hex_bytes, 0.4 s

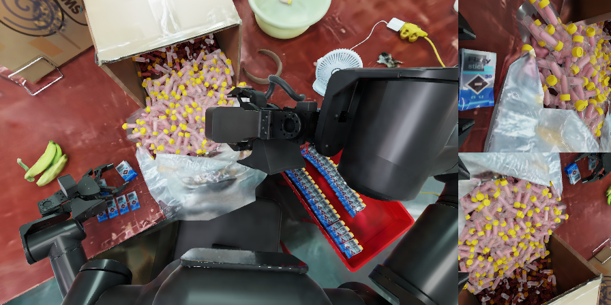R 1 415 166, -54 76 36, 2 -42 91, 92. L -412 727 68, 61 54 57, 68 0 -73, 85. Camera 752, 0 98 20, 100 0 0

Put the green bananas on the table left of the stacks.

8008008008008008001EE93574F5C58617517CD297
